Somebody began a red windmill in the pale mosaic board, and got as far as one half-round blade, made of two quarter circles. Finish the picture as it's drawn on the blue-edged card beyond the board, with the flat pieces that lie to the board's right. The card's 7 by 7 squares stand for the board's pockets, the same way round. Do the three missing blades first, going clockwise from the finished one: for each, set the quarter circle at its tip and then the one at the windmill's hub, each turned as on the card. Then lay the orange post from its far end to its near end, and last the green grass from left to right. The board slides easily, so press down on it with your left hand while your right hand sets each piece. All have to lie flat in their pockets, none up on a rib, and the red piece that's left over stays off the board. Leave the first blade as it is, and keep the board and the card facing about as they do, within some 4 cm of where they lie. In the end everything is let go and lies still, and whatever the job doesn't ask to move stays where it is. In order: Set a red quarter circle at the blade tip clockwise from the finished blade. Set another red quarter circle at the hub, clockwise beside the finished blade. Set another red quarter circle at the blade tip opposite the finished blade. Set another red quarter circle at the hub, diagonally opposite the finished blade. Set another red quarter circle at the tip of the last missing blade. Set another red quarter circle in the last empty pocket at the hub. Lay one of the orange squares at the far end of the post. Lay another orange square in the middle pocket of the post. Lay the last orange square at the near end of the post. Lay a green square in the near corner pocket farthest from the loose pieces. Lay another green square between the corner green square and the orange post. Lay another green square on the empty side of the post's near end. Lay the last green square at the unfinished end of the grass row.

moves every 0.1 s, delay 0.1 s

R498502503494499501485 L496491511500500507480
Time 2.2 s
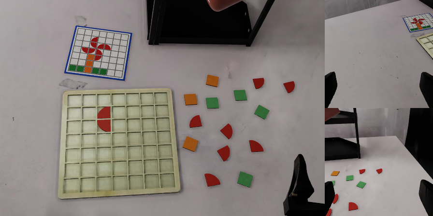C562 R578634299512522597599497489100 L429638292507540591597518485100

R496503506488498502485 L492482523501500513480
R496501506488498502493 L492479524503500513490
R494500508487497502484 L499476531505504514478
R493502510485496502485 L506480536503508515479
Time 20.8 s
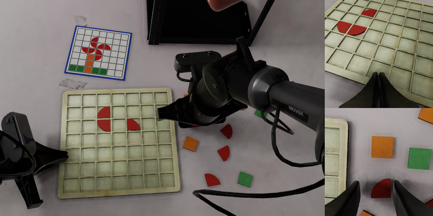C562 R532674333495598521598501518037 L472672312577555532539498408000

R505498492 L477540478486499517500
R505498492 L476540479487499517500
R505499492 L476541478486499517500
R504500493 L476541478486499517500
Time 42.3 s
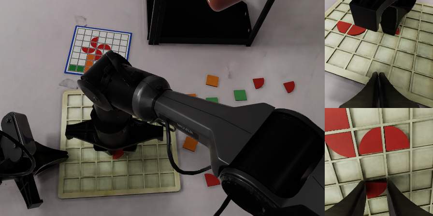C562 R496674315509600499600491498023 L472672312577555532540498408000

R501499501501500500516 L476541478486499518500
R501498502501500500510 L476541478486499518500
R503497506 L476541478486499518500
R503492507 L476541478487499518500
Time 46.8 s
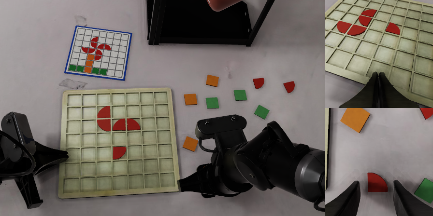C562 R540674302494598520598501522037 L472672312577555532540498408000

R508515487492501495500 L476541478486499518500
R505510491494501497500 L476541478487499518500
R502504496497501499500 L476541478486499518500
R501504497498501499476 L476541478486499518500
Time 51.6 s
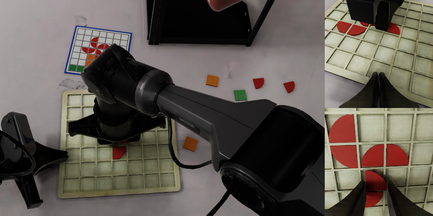C562 R497674319508600502599492510023 L472672312577555532540498408000

L476541478486499518500
L476541478487499518500
R498501500 L476541478487499518500
R497502500 L476541478486499518500
R493501502501500501490 L476541478486499518500
R491501503 L476541478486499518500
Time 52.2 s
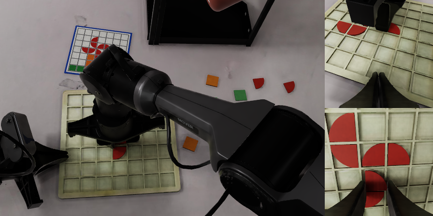C562 R497674319508600502599492510023 L472672312577555532540498408000

R493501503 L476541478487499518500
R493499504502500503490 L476541478487499518500
R491499506503500504490 L476541478486499518500
R491499505503500504490 L476541478486499518500
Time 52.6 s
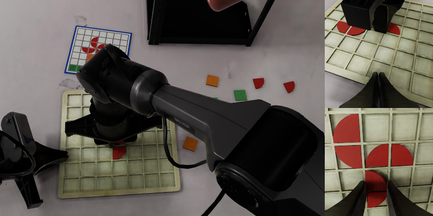C562 R496674319509600501599491509023 L472672312577555532540498408000

R491498508504500504490 L476541478486499518500
R491497511505499505490 L476541478486499518500
R490497511505499505490 L476541478486499518500
R490497511505499505490 L476541478486499518500
R490497511505499505490 L476541478487499518500
R490497511505499505490 L476541478486499518500
R490497511505499505490 L476541478486499518500
R490497511505499505490 L476541478487499518500
R491497510505499505490 L476541478487499518500
R490497509504499504490 L476541478486499518500
R490497509504500504490 L476541478486499518500
R495498504502499502516 L476541478486499518500
R501500498500499499516 L476541478486499518500
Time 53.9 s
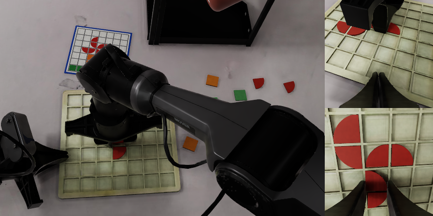C562 R496674319508600502599492509027 L472672312577555532540498408000

R501499498500499499510 L476541478486499518500
R505499496498499498500 L476541478487499518500
R506494496498500498500 L476541478486499518500
R506489497498500498500 L476541478486499518500
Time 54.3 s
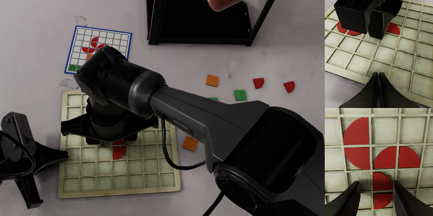C562 R494674320506600503599493510037 L472672312577555532540498408000

R512488501499495498500 L476541478487499518500
R519487504500489498500 L476541478487499518500
R529487508500483497500 L476541478486499518500
R537489511500480497500 L476541478486499518500
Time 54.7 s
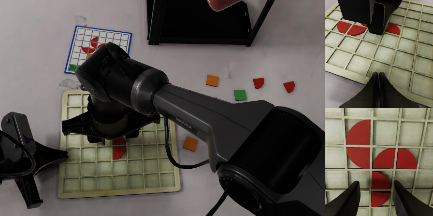C562 R496671321506600504598493519037 L472672312577555532540498408000

R544491513500478496500 L476541478487499518500
R547492515500477496500 L476541478486499518500
R549492516500477496500 L476541478486499518500
R550492517501477495500 L476541478486499518500
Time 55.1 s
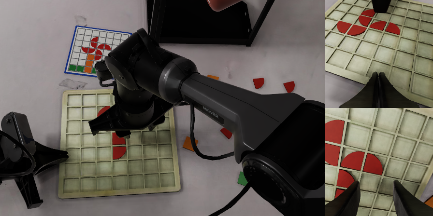C562 R508669326506600505590493542037 L472672312577555532540498408000

R550493516501477495500 L476541478486499518500
R550494516501476495500 L476541478487499518500
R550495515500476495500 L476541478487499518500
R550496515500476495500 L476541478486499518500
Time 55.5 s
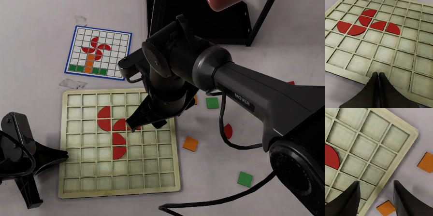C562 R522668332507600507576490564037 L472672312577554532540498408000

R550496514500477494500 L476541478486499518500
R550496514500477494500 L476541478487499518500
R550496514499477494500 L476541478486499518500
R550496513499476494500 L476541478486499518500
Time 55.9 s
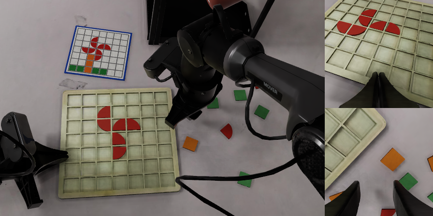C562 R536668338508599509558488581037 L472672312577554532540498408000

R550497512498476493500 L476541478486499518500
R549498512498476493500 L476541478487499518500
R549498512498477493500 L476541478486499518500
R550499511497477493500 L476541478486499518500
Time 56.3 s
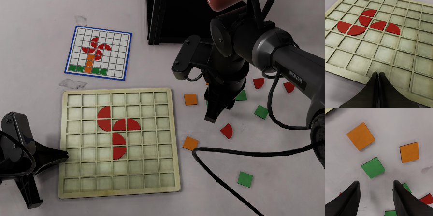C562 R550668344510599511535487593037 L472672312577554532540498408000

R550501510496477493500 L476541478486499518500
R550503509496477493500 L476541478486499518500
R549505510495477493500 L476541478486499518500
R549505511495477493500 L476541478487499518500
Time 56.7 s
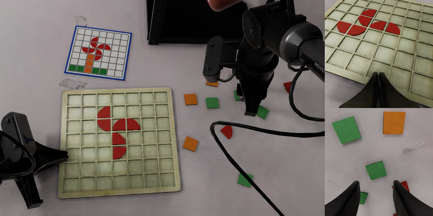C562 R564669349512599511510488599037 L472672312577555532540498408000

R546505509495478494500 L476541478486499518500
R541505506495480495500 L476541478486499518500
R535504504495484495500 L476541478486499518500
R523503501496490496500 L476541478486499518500
